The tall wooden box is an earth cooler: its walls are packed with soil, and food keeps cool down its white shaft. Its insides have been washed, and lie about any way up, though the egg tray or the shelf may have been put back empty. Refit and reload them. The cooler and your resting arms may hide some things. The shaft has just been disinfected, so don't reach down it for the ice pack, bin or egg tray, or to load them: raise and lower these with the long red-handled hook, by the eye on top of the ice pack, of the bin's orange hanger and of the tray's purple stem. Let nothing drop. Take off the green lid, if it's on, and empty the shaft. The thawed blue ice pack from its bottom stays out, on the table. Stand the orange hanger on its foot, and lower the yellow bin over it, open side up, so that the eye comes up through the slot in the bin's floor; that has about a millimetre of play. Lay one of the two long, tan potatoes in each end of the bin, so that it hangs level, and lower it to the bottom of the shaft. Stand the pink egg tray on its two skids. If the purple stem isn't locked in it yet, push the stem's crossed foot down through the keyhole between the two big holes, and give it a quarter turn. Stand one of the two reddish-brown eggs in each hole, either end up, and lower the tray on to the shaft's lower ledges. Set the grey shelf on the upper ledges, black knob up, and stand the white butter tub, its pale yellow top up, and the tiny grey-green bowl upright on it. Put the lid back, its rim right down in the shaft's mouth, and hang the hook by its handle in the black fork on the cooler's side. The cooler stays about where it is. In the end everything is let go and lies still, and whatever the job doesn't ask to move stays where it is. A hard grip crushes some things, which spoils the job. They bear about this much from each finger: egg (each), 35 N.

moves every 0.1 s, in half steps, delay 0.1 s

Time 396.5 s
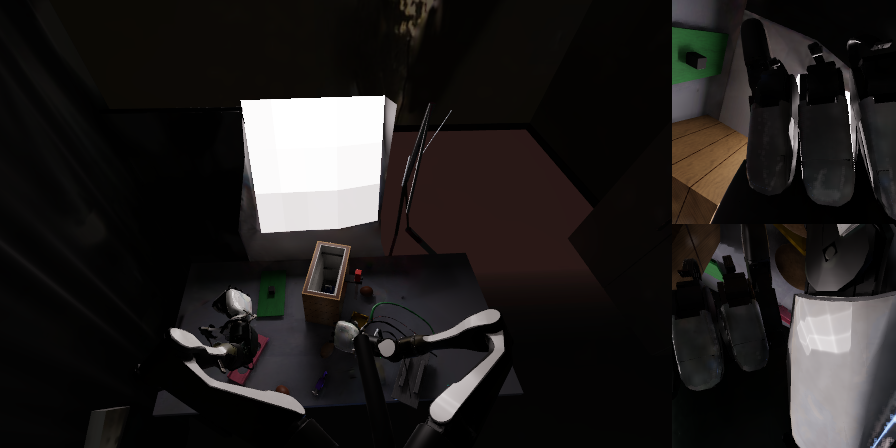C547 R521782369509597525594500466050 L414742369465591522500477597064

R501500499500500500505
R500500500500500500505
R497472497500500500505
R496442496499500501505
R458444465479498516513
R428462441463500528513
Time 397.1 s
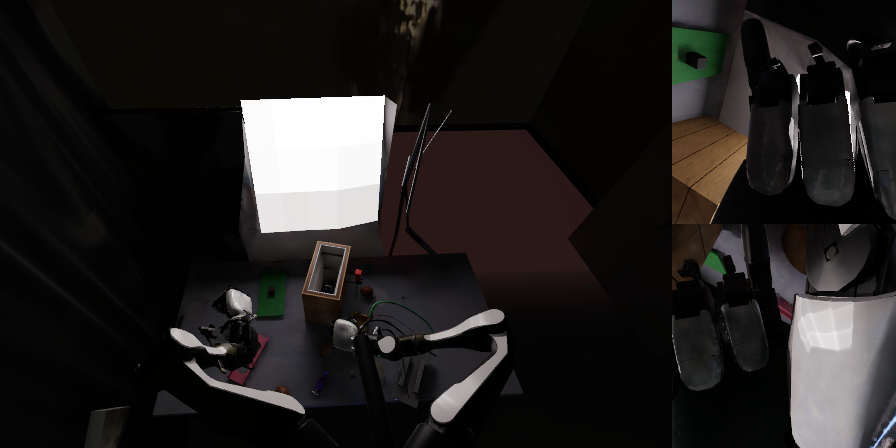C547 R519776368507597523594501466051 L414742369465591522500477597064

R412496456450510528517
R404520476442520525514
R423526507454524515511
R445520523470524505508
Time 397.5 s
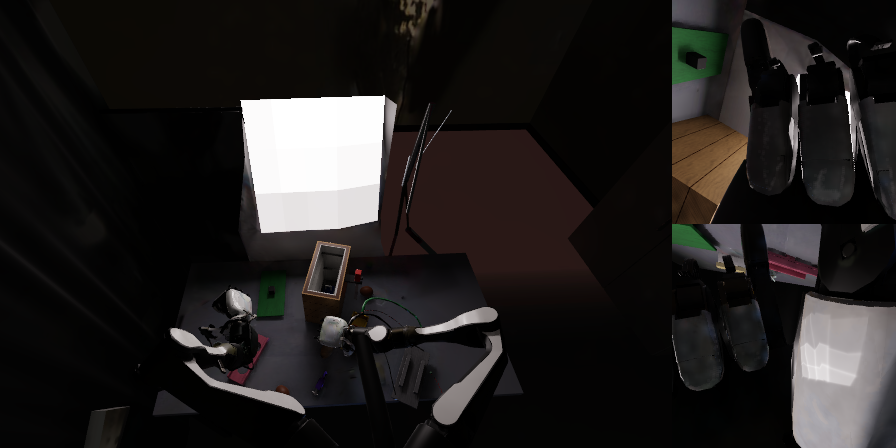C547 R504776361491599490590504456063 L414742369465591522500477597064

R470510514486514502506
R487504504496504501505
R497502500499500501505
R500500500499500501505
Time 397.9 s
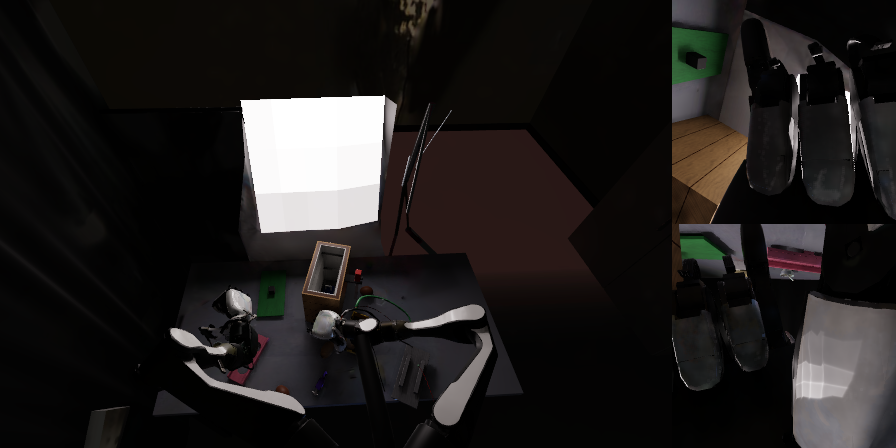C547 R498777364488597481586501448065 L414742369465591522500477597064

R500500500500500500505
hold
hold
R502528496499498499500
R502554490
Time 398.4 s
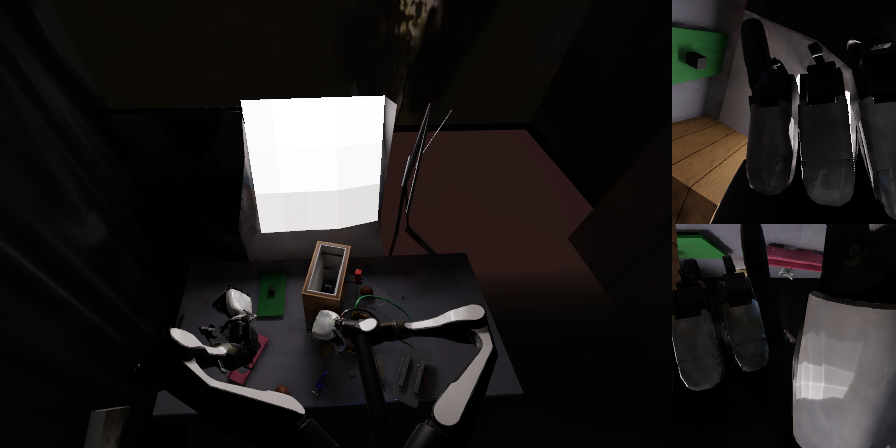C547 R498778363487597481586501449066 L414742369465591522500477597064

R502562490
R500554492
R500528497
R500512500
